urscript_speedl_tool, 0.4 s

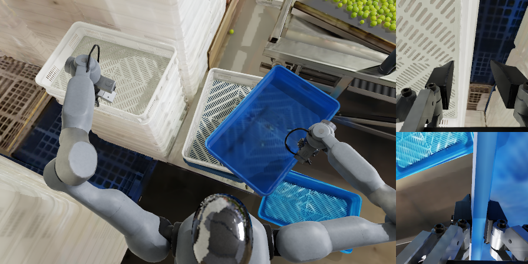R 402 1228 387, 9 99 12, -74 -2 67, 10. L -509 966 556, -27 95 13, -31 4 -95, 43. Camera 1534, -8 92 38, 100 8 0

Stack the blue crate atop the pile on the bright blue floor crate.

speedl(in_tool([0.011, -0.230, -0.013, 0.09, 0.01, 0.57]), a=5) # right
rq_move(255) # right
speedl(in_tool([0.000, 0.000, 0.000, 0.00, 0.00, 0.00]), a=5) # left
rq_move(141) # left
